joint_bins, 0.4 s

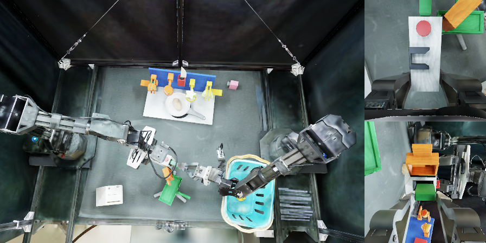R joints 35 4 38 -102 58 -138, -98 -21 193, 38 89 -24, 9 23 97, 31. L joints -4 -6 24 -8 53 21, -50 98 160, -13 -31 -94, -92 38 1, 40. Camera -192 -20 1043, 30 0 -95, 3 -100 1

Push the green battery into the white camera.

124 130 126 125 125 129 0 128 128 128 128 128 128 0
